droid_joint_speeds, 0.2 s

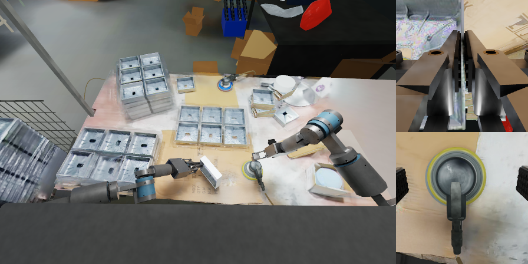R joints 131 -56 -128 -98 44 96 26, 418 -302 154, 26 4 -96, 18 -98 0, 91. L joints -97 -77 163 -88 8 36 150, 415 -6 73, 40 -57 -72, 79 61 -4, 3. Torso joints 148. Base. Camera 56 0 905, 56 1 -83, 1 -100 0

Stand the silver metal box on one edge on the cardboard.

[0.00, 0.00, 0.00, 0.00, 0.00, 0.00, 0.00, 0.00, 0.06, -0.01, -0.05, 0.03, 0.17, -0.01, 0.09, 1.00, 0.000, 0.000, 0.000, 0.00]
